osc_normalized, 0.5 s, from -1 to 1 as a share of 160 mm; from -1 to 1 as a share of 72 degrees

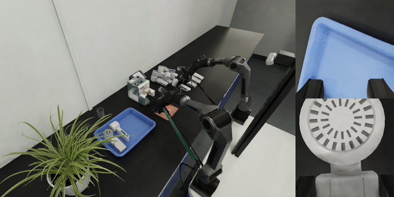R 461 -253 94, 41 20 -89, -18 -94 -30, 44. L 430 167 168, 64 -8 -76, -75 -26 -60, 35. Camera 0 741 842, 48 -60 -64, -78 -62 0

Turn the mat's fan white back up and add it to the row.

[0.040, -0.375, -0.016, -0.149, -0.049, 0.089, 1.00, 0.127, 0.313, -0.067, -0.155, 0.054, 0.227, 0.27]
